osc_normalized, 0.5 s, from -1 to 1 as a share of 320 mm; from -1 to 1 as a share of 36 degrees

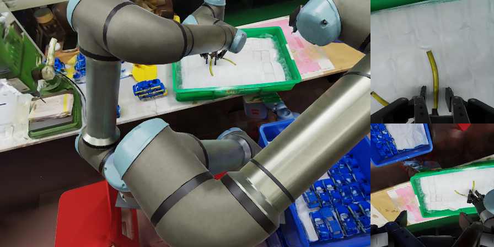R 371 -286 428, 48 -1 -88, 2 100 -1, 88. L 596 -16 67, 0 0 -100, 4 100 0, 35. Camera -194 -17 873, 48 10 -87, 10 -99 -5

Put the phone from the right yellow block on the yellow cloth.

[0.000, 0.000, 0.000, 0.000, 0.000, 0.000, -1.00, 0.003, 0.003, 0.043, -0.011, -0.026, 0.018, -0.46]
